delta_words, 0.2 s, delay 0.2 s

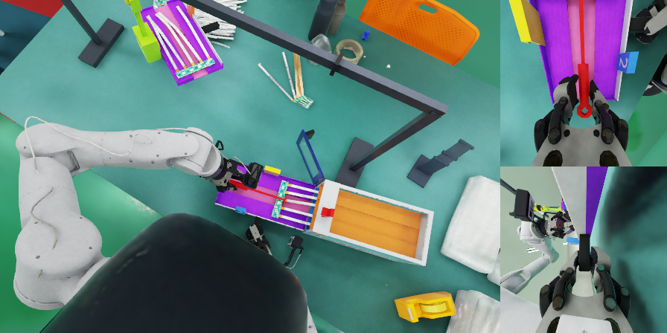R 9 925 29, -40 0 92, 0 100 0, 19. L -47 893 163, 38 91 -15, -32 -3 -95, 18. Camera 982, 0 97 24, 100 0 0

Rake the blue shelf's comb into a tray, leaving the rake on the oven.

R right 0 tipaway 0 close 19 L left 46 down 1 away 16 tipaway 0 close 18
